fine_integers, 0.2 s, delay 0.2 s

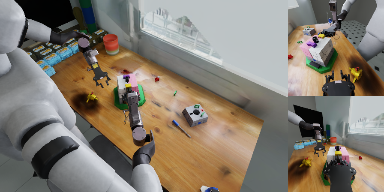R 371 -37 129, 55 83 6, 83 -55 0, 12. L 341 156 60, -14 -76 -64, -98 18 1, 29. Camera 49 -447 735, 45 43 -78, 69 -73 0
37122,-3676,12866,-15720,-8430,-16656,1192,34139,15611,5976,15203,-18162,7048,2880

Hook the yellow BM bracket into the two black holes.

37150,-3659,11909,-15729,-8434,-16641,0,34145,15614,5984,15198,-18166,7042,2899
